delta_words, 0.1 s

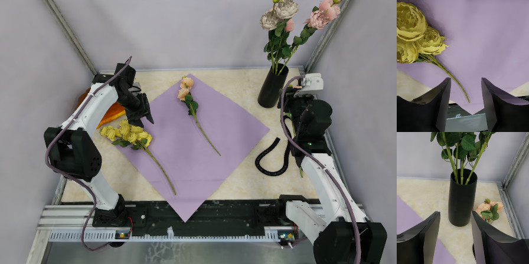R 293 569 484, 0 -1 100, 100 -6 0, 40. L -233 712 454, 20 96 19, 94 -25 24, 42. Camera 851, -3 87 49, 100 3 0

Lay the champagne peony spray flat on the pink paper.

R right 4 down 36 near 46 tipnear 11 cw 6 tipleft 4 open 2 L right 68 down 16 away 18 tipnear 11 ccw 7 tipright 6 close 4
